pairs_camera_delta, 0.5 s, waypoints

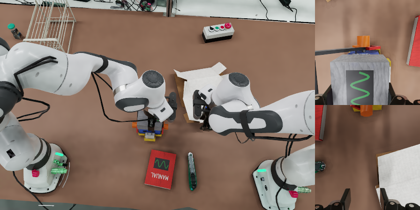R 208 84 1059, -18 48 86, 7 -86 50, 48. L -24 68 1051, -2 43 90, -7 90 -43, 73. Camera 1110, 1 -43 -90

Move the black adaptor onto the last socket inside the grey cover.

R: position x=+1 y=+0 z=+0 rotation rx=-0.1 ry=-0.1 rz=-0.1 grip=+1 | L: position x=+0 y=+6 z=+13 rotation rx=-0.2 ry=+0.0 rz=-0.2 grip=-40
